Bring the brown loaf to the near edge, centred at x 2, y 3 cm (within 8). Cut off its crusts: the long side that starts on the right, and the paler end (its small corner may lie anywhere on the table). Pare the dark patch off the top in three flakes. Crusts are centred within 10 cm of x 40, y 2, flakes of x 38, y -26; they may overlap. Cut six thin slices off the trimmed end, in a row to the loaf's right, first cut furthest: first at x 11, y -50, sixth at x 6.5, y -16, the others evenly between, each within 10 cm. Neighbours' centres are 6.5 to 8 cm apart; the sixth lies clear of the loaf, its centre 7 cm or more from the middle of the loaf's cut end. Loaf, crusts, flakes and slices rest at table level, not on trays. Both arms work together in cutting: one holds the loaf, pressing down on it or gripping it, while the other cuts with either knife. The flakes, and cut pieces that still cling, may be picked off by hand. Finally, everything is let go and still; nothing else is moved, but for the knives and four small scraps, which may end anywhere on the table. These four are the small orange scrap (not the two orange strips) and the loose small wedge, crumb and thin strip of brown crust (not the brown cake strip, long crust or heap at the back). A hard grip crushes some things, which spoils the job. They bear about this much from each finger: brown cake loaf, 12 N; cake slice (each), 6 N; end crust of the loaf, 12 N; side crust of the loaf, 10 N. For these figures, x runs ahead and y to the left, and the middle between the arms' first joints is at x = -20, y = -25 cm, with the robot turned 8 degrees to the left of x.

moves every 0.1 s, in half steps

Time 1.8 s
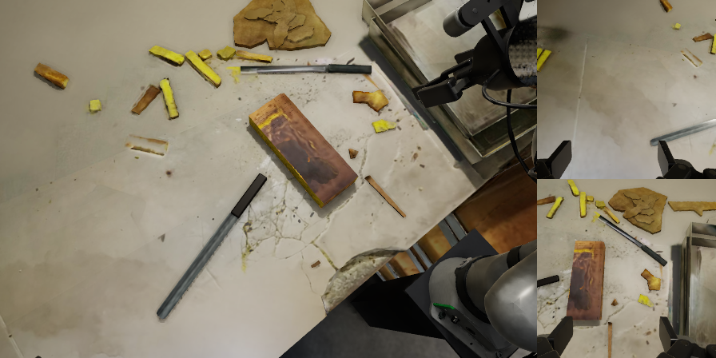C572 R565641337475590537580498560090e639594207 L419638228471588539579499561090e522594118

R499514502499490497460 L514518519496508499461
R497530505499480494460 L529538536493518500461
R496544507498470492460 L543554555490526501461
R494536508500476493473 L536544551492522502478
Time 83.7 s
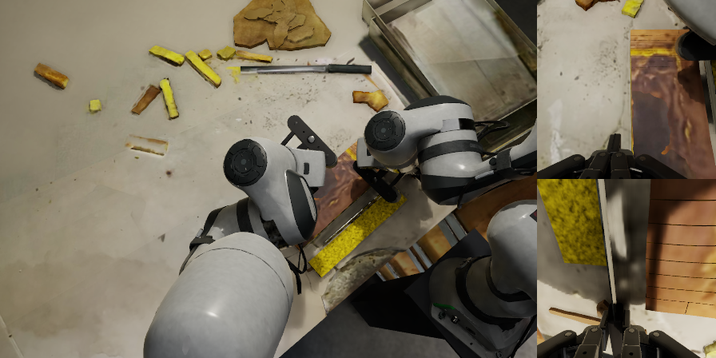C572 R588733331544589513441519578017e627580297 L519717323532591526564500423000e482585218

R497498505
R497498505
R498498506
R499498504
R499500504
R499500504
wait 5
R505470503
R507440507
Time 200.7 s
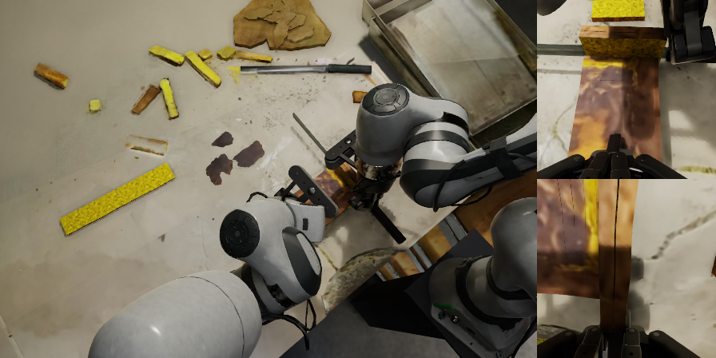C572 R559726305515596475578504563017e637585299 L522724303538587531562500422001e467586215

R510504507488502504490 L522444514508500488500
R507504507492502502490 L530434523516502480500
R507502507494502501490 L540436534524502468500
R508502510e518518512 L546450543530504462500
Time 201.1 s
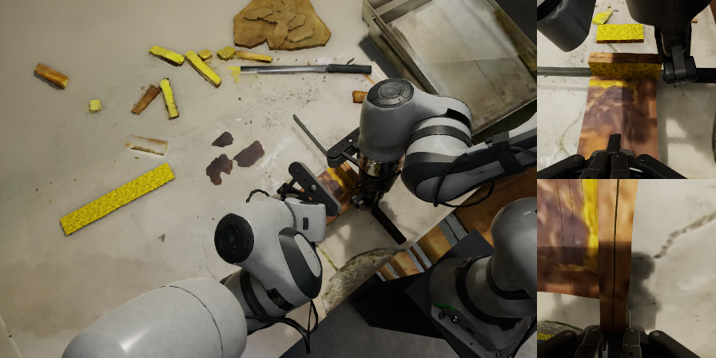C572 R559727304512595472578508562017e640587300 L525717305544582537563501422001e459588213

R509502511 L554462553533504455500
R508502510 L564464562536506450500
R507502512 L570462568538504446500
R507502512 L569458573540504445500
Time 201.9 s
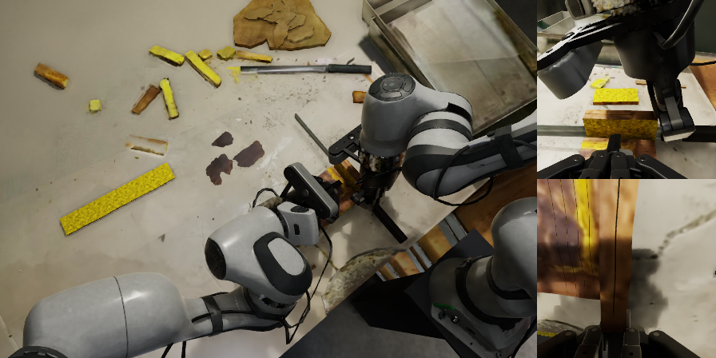C572 R559727305512595470578510562017e642589301 L539714316569551552561498421001e427630220

R504502505e504506505 L533468551512500493500
Re506508506 L534472547508500498500
L531476540508502498500
L528478538506500499500
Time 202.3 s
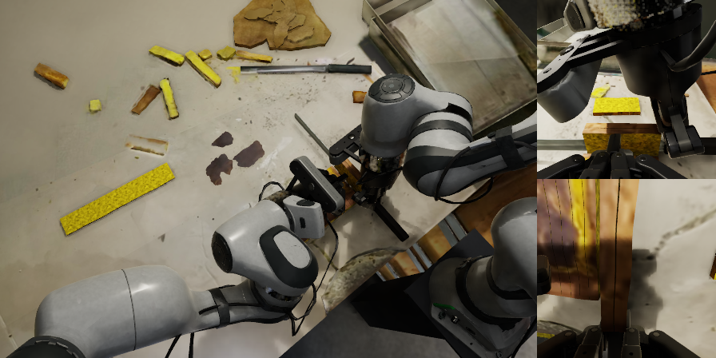C572 R560727306513595471577509563017e642589301 L542712319570549552561499420001e428632223

R497500498 L524482536
R497500498 L520484535
R497500498 L521486533
L521488533
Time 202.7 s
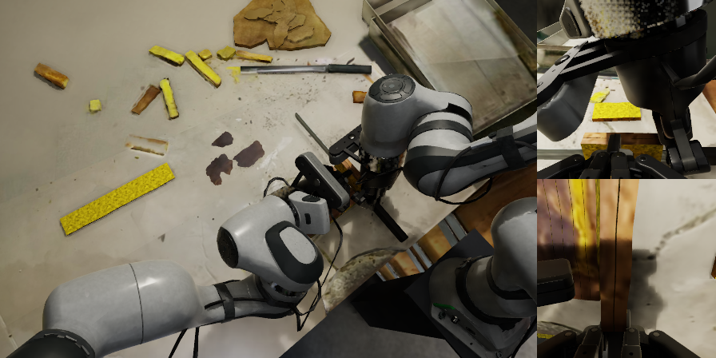C572 R560727306513595471578509562017e643590301 L545712321570549552560500420001e430632225

L519490532
L516490530
Re504506505 L512490525
Re502506504 L509490523
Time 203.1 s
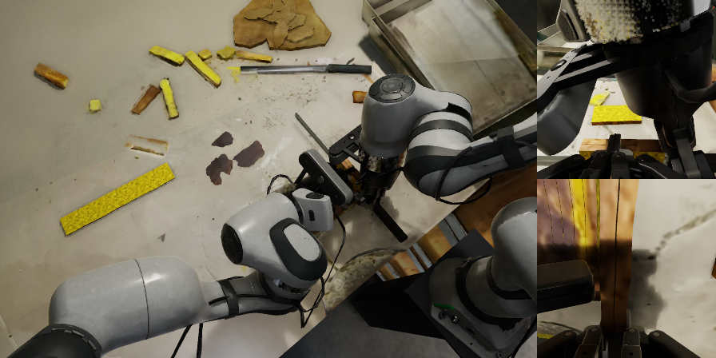C572 R560727306513595471578509562017e643590302 L546712322570549552560500420001e432632226

L507490522
L505490521
L505490521
L507490519
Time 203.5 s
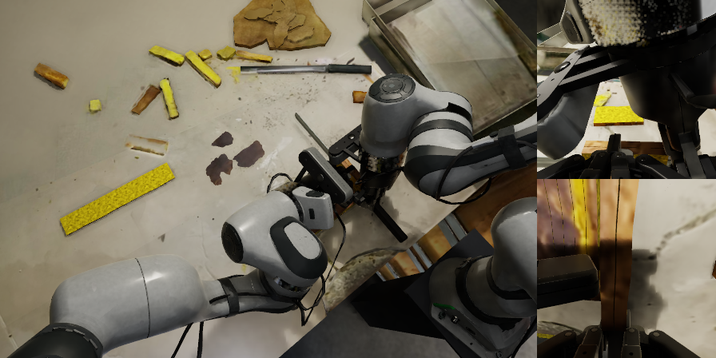C572 R560727306512595471578509562017e644591302 L546711323569549553561500421001e432632226

L508492513
L507494507
L503494502
L500496500
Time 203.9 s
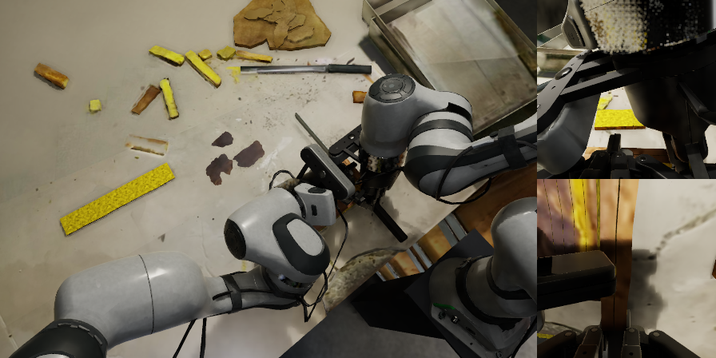C572 R560727306512595471578509562017e644591302 L547711325569548553561500421001e433633227

L498494499
L498494499
L498496499
L497496498
L497498498
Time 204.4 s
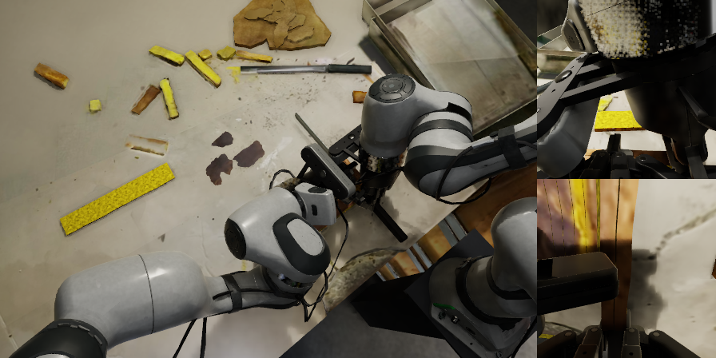C572 R560727306512595471578509562017e644591302 L547711325570548554561500421001e433633227

L497498498
L498500496
L498500496
L499500494
L501500496
L501500496
L502500494
L502500494
L501500496
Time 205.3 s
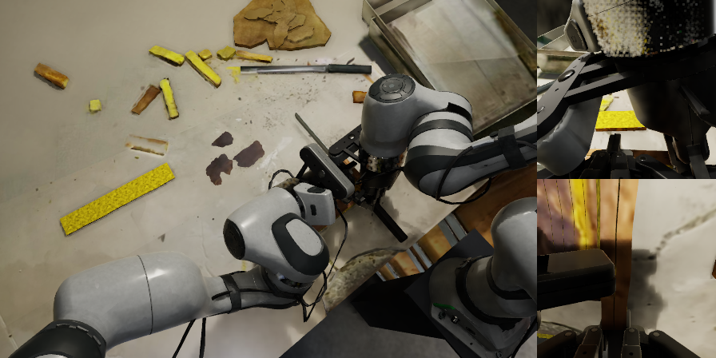C572 R560727306512595471578509562017e644591302 L547711325570548554561500421001e433633227

L501500496
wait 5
L502506501
L503510502
L505514503
L505518503
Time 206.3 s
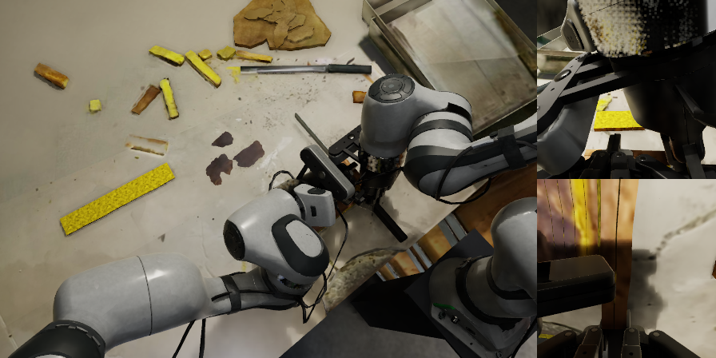C572 R560727306512595471578509562017e644591302 L547711325570547553561499421001e433634227

L503524502
L502528504
L499532504
L501532506
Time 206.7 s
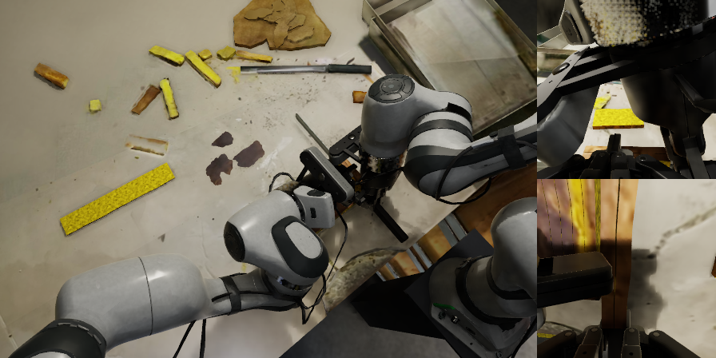C572 R560727305513595470578509562017e644591302 L547712324570547553561499421001e432635227

L501532506
R497498501 L503532507
R496498502 L504534508
R494498501 L504534508
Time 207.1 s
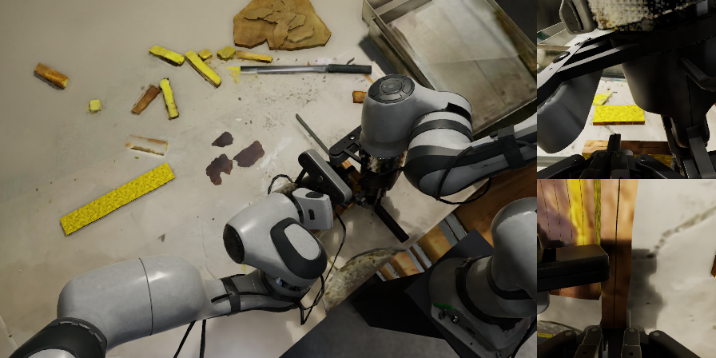C572 R560727305513595470578508562017e644591302 L547715324570547554561499421001e432637227

R494498501 L506536506
R494498501 L507536507
R494498501 L508538506
R494498501 L509538504
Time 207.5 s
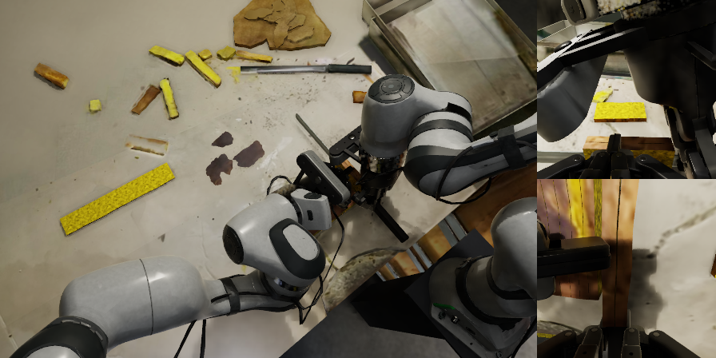C572 R560727306513595471578508562017e644591302 L546716324570547554562499421001e432639227

R494498501 L500500500500500500500
R496498499 L500500500
hold
hold
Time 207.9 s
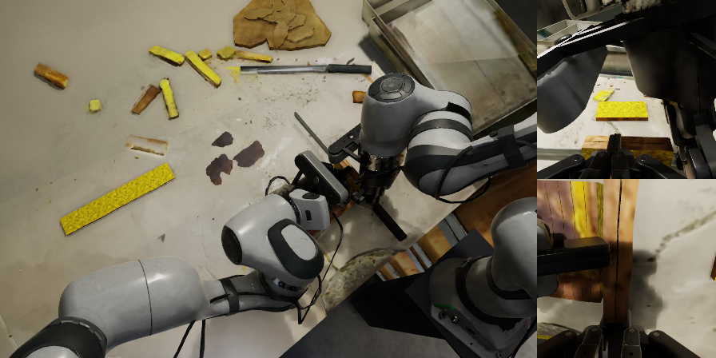C572 R559727306512595471578509562017e644591302 L545717325570547555562499422001e431640227

R503500495 L507500497
R503500495 L507502497
R503500495 L509496494
R503500495 L510492492501504503500
R503500495 L511488491501506503500
R503500495 L518488491501506503500
R503500495 L524486490502506504500
R501500496 L527488489501506506500
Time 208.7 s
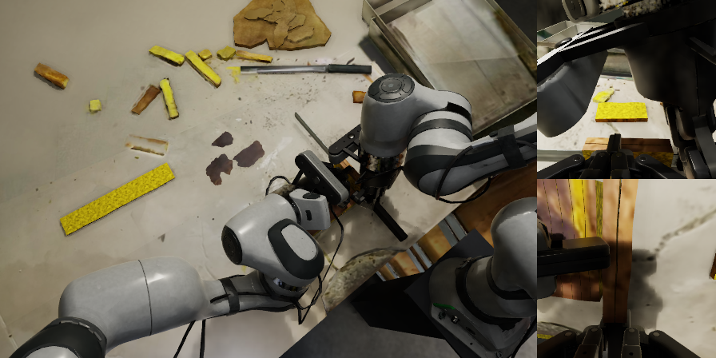C572 R560727306513595471578508562017e644591302 L546716324570546555562499422001e431640227

L531488490501506506500
L537490491501506506500
L542490492499506504500
R496500499 L542490492499506504500
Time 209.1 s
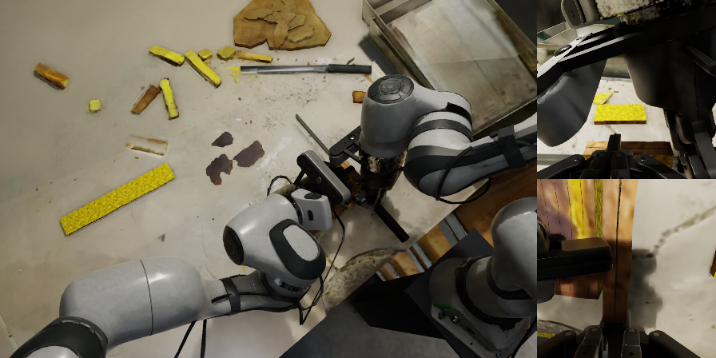C572 R561727305514595471578508562017e644591302 L547715324570546555562499421001e431639227

R494500501 L500500500500500500500
R491498503 L500500500
R492498504
R493498503
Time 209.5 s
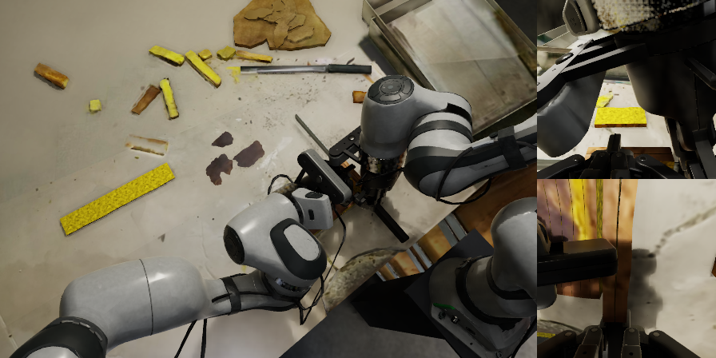C572 R560727305514595471578508562017e644591302 L547714325570546555562499422001e431639227

R495500504 L502504497
R496500502 L502504497
L502504497
L505504496
L502504497501518503500
L501504498499532504500
L503506499498546506500
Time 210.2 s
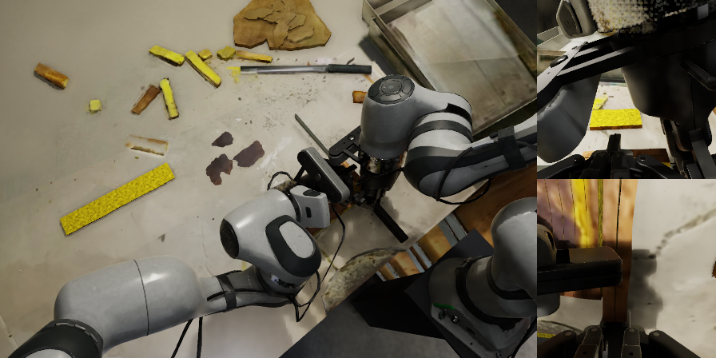C572 R560727305513595471578509562017e644591302 L548714324575544549556498417001e430638226

L498508503499552509500
L497510508502548511500
R507500500 L498510513505542511500
R510500499 L499512519505536511500
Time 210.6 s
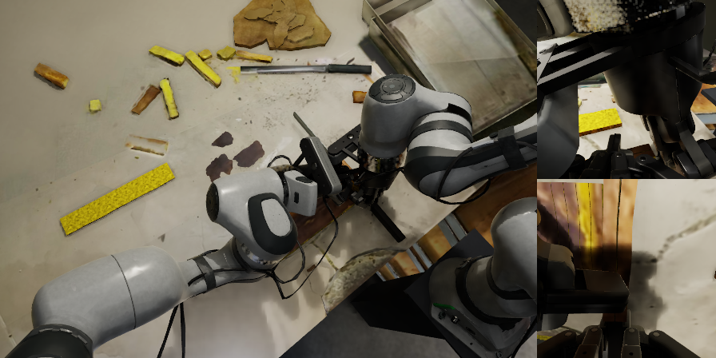C572 R559727306511595471578510562017e644591302 L550714322584545530536497407001e430634225

R510500499 L497512522506524509500
R510500499 L495512526506514509500
R510500499 L490510525506506509500
R507500500 L490508522506504506500
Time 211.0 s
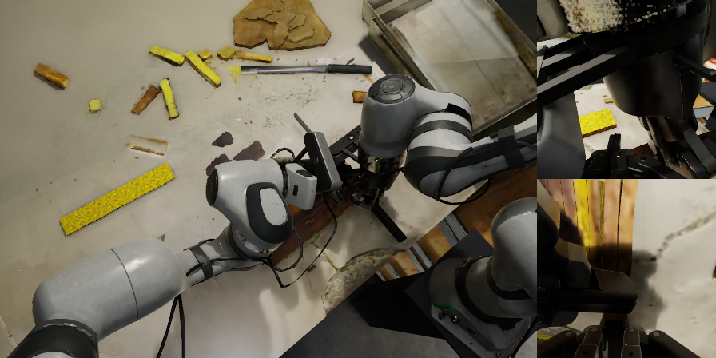C572 R559727306512595471578509562017e644591302 L551714322586546523527497404001e432634226

R504500501 L486508522506502506500
L484506520506502506500
L485506519504502505500
L491502513
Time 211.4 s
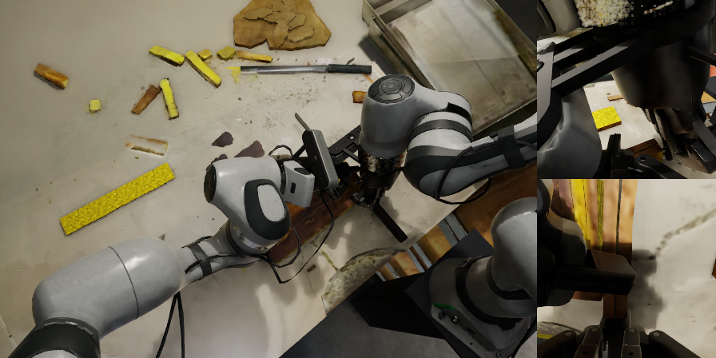C572 R560727306513595471578509562017e644591302 L550715324585547523526500403001e432633227

L497500508
hold
hold
L502502497
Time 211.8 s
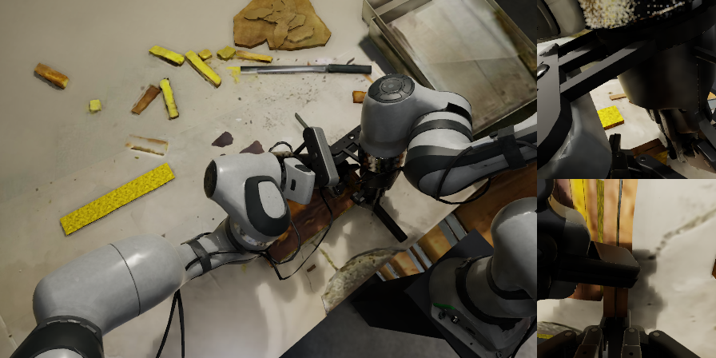C572 R560727306513595471578509562017e644591302 L550715325585548522525501403001e433632227

hold
hold
hold
hold
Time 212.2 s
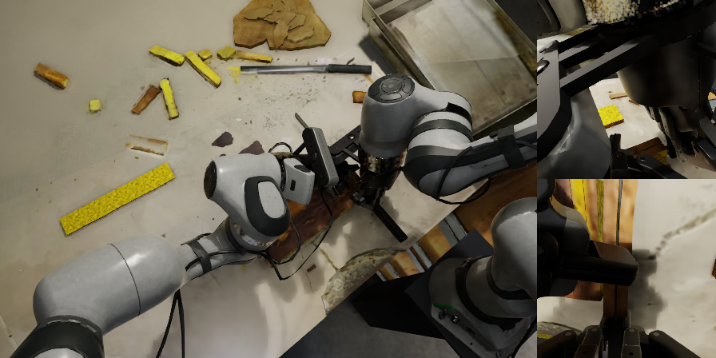C572 R560727306513595471578509562017e644591302 L549715325585548522525500403001e433632227

hold
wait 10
L499502497
L498506496
L498510496
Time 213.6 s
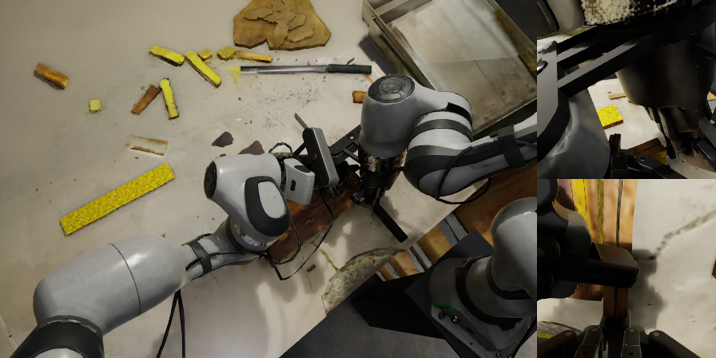C572 R560727306513595471578509562017e644591302 L550715325585548522525500403001e433632227

L496512495
L496516495
L495518497
L494518498
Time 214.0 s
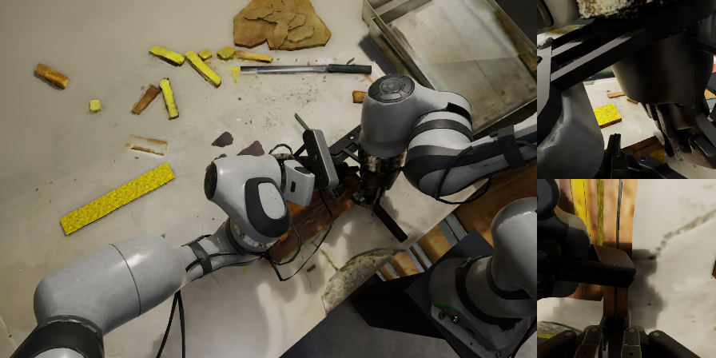C572 R560727306513595471578509562017e644591302 L550716324585548522525500403001e433633227

L496518499
L497518501
L496518502
L496516502
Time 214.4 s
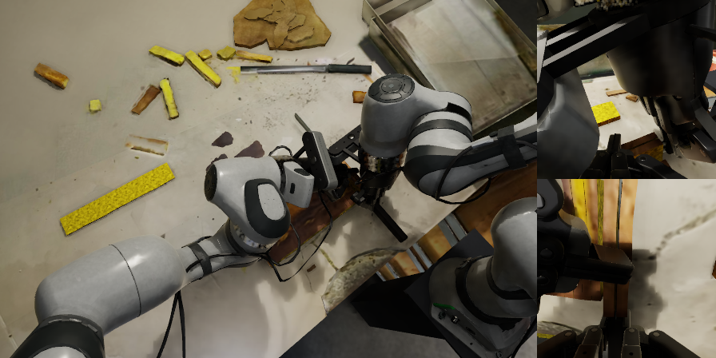C572 R560727306513595471578509562017e644591302 L550718323585548522525500403001e433633227

L497514505
L497512505
L497510505
L496510507
L496510507
L497508505
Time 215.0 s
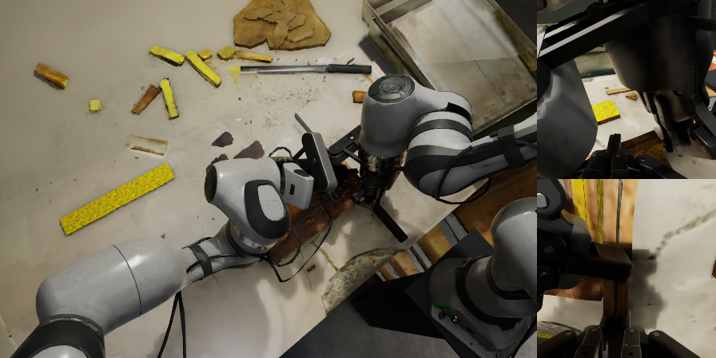C572 R560727306513595471578509562017e644591302 L550718323585548522525500403001e433634227

L497506505
L497504505
L498502503
L498500503
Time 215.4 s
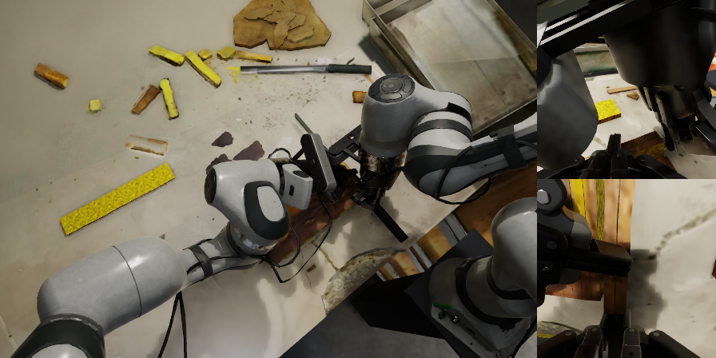C572 R560727306513595470578509562017e644591302 L549719324585547523526500403001e433635227

hold
hold
hold
hold
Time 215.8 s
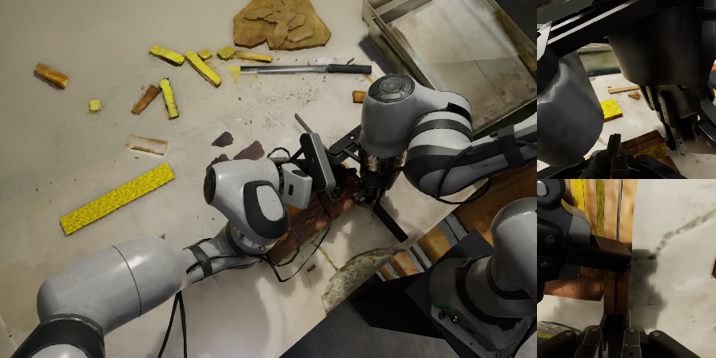C572 R560727306513595470578509562017e644591302 L549719324585547523526500403001e433635227

hold
hold
L498500499
L497498498
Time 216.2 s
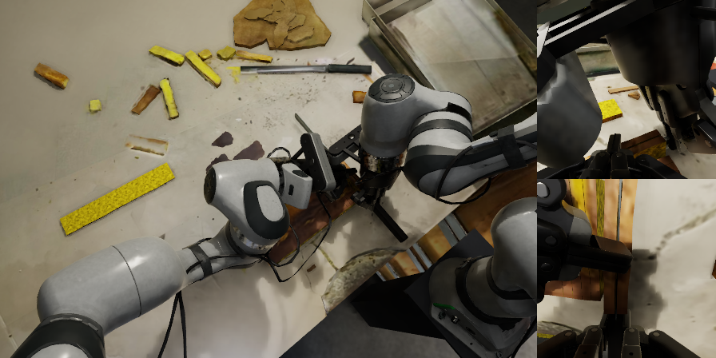C572 R560727306513595470578509562017e644591302 L549719324585547523526501403001e433635227

L494498498
L491496496
L493496496
L494496494
L497500493
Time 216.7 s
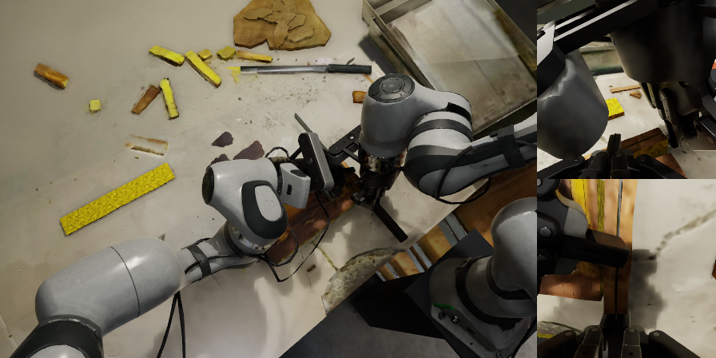C572 R560727306513595471578509562017e644591302 L548719325585547523526501403001e432635227

L500504493
L500508493
L500512493
L499514494
L499518494
L499520494
L501518496
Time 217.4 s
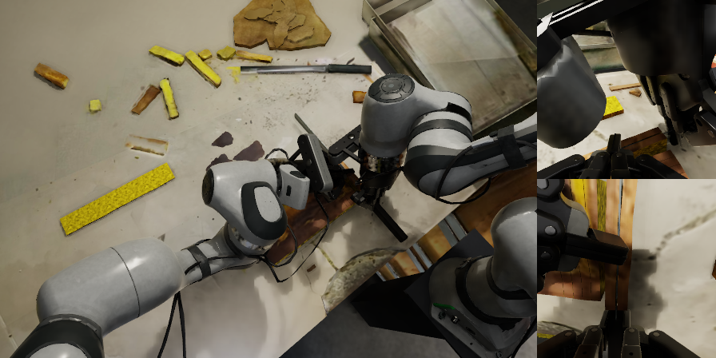C572 R560727306513595471578509562017e644591302 L548721324585547523526500404001e432636227

L501520496
L501522496
L501522496
L501520496
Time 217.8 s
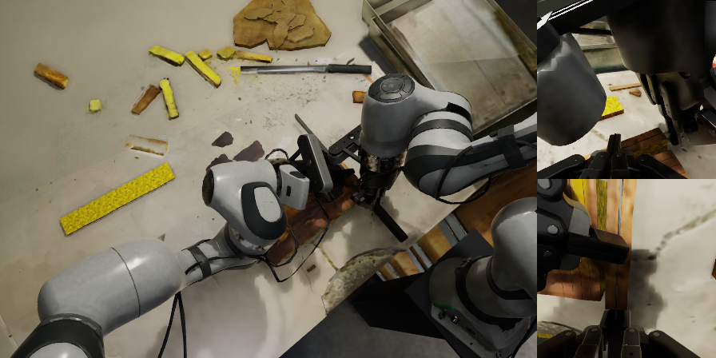C572 R560727306513595471578509562017e644591302 L548721324585547523526500404001e432637227

L499520494
L499520494
L499520494
L499520494
L499520494
L499520494
L499520494
L499520494
L499514494
L499508494
L497504493
L497498493
L496498492
L494498491
L494498491
L495500489
L497500491
L497500491
L497504491
L497506491
L498510492
L498512492
L498516492
L498520492
L498520492
L498520492
L500518493
L500518493
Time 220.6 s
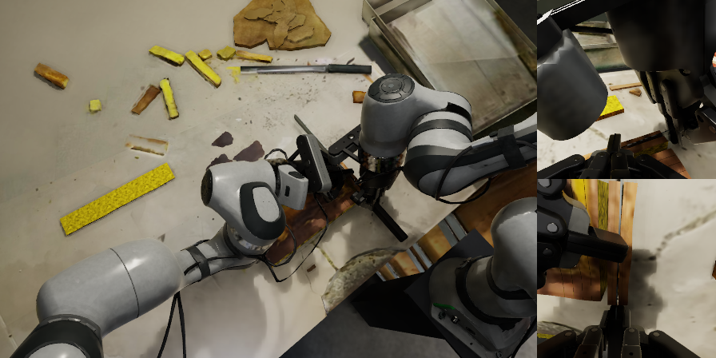C572 R560727306512595471578509562017e644591302 L548721324585546523526500403001e432637227

L500518493
L500516493
L502510497
L502508497
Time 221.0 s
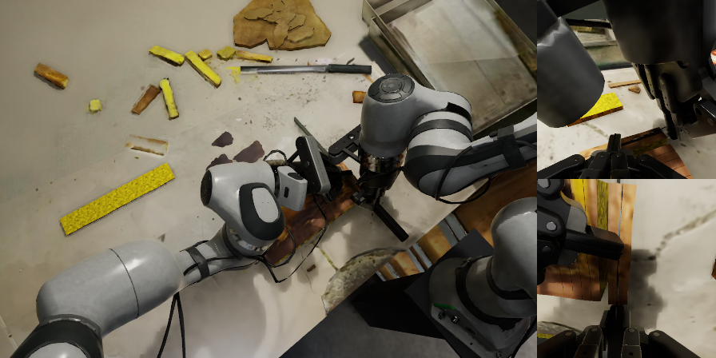C572 R560727306513595471578509562017e644591302 L547722324585547523526500403001e431638226

L504508498
L504508498
L497498493
L492490487
L475478476
L460468463
L443460452499500504500
L434454444
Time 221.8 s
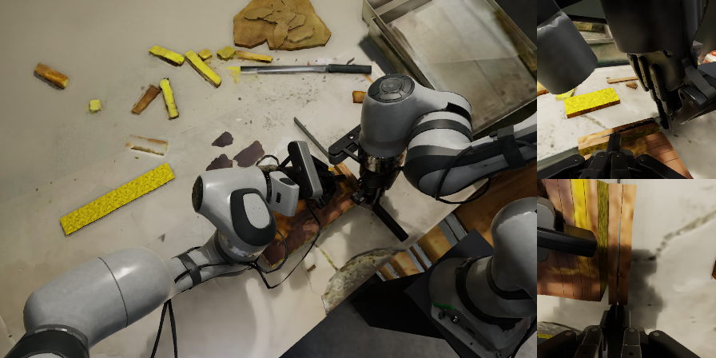C572 R560727306512595471578509562017e644591302 L542722320585547523526499404001e428636223

L440456445493492517500
L450462449488486528500
L459474453484478538500
Re508510506 L464480457482474545500
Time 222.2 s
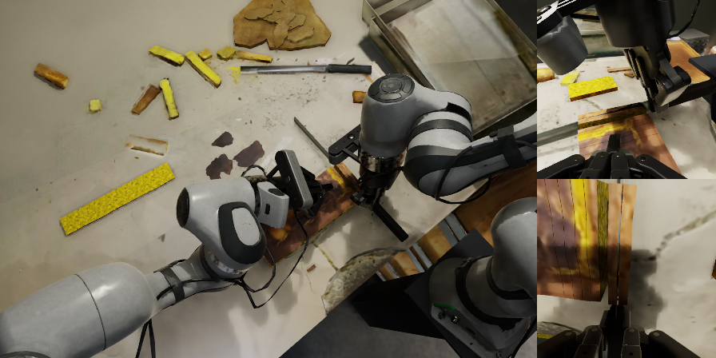C572 R560727306512595471578509562017e644591302 L534719314580554526532498405001e426626217

Re508510506 L461488457479472549500
L456496458478470550500
L450498464478470550500
L447494467480468552500
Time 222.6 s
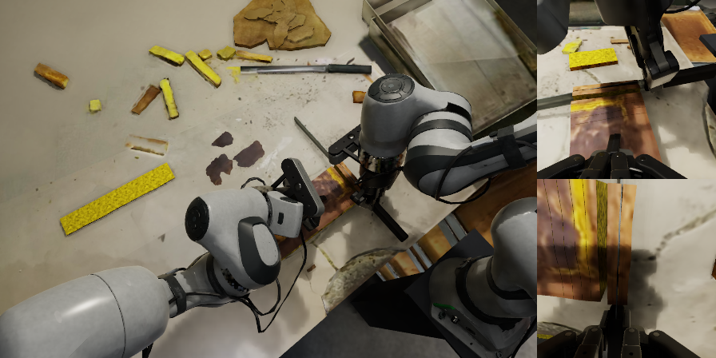C572 R560727306512595471578509562017e644591302 L530721308567569527541496409001e435608217

L448492470482468553500
L448486473483468551500
L462478484490474539500
L471474493497482527500
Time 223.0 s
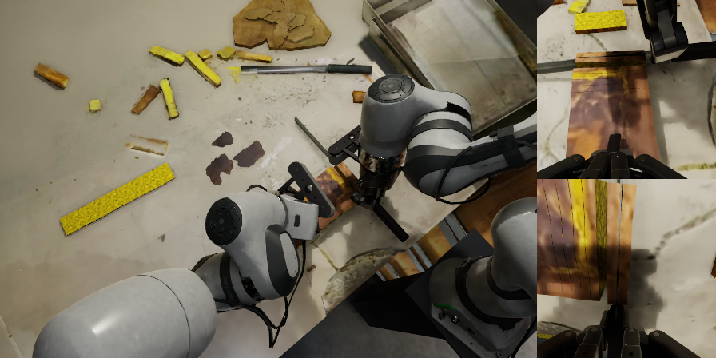C572 R560727306513595471578508562017e644591302 L524723303546585526552498415001e456590216

L481482497500486514500
L489492502500490507500
Re515518510 L496502507501490503500
Re515518510 L503504509502492501500
